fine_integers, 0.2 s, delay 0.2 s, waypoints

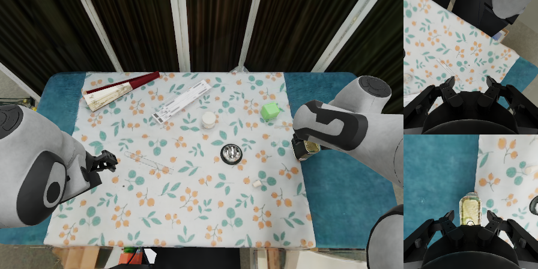R 530 -406 87, 0 -1 -100, -13 99 -1, 85. L 344 260 212, 0 0 -100, -52 86 0, 82. Camera 215 -34 818, 40 2 -92, 5 -100 0
52980,-40582,8660,-2044,31305,-91,8477,34395,25964,21201,-8386,30239,6,8230

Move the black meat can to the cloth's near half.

52892,-40585,8701,-1853,31394,-21,4463,34382,25944,21174,-8461,30232,78,8239
